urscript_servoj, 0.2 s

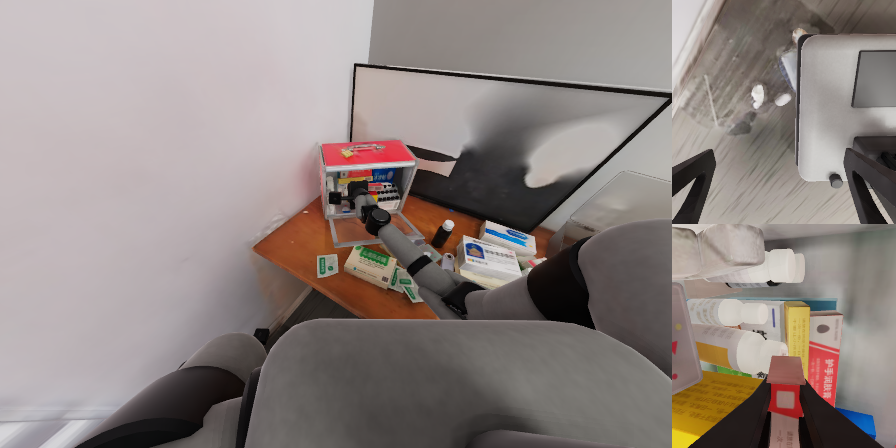R joints -10 6 -30 -93 -76 18 -23, 684 1 134, 92 24 -31, 31 2 95, 15. L joints 59 58 13 -129 53 49 19, 140 290 -187, 9 0 -100, 0 -100 0, 89. Torso joints 582. Base. Camera 66 61 569, 70 0 -72, 1 -100 1
servoj([-0.1816, 0.1129, -0.5241, -1.6284, -1.3338, 0.3186, -0.3981]) # right
rq_move(212) # right
servoj([1.0304, 1.0105, 0.2271, -2.2472, 0.9216, 0.8589, 0.3331]) # left
rq_move(3) # left
set_torso([0.582])
set_base([0.000, 0.000, 0.0000])

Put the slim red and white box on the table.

servoj([-0.1508, 0.1951, -0.5471, -1.8011, -1.3338, 0.3651, -0.4618]) # right
rq_move(255) # right
set_base([0.000, 0.000, -0.0003])
